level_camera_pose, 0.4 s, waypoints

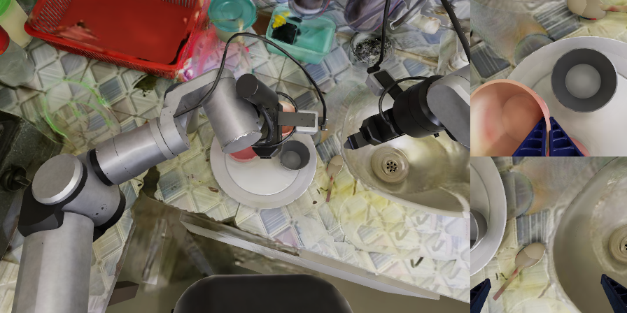R 308 728 273, -19 97 16, 92 12 38, 102. L 124 754 287, 48 86 18, -3 22 -98, 5. Camera 859, 3 95 30, 100 -3 0
R577682318481597516592512538102 L531688322548586518497522402005

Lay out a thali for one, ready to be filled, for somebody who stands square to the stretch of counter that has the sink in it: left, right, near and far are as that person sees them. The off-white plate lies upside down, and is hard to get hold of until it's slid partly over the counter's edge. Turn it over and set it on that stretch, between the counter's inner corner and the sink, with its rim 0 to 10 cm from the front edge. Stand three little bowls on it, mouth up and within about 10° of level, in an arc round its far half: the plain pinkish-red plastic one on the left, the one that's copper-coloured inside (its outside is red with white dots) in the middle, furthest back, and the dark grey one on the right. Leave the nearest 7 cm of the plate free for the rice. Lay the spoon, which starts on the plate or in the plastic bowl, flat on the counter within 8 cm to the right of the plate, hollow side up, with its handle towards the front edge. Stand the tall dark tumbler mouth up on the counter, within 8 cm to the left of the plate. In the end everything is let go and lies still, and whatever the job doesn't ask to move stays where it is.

R577682318481597516592512538103 L531695322548586517496522403000
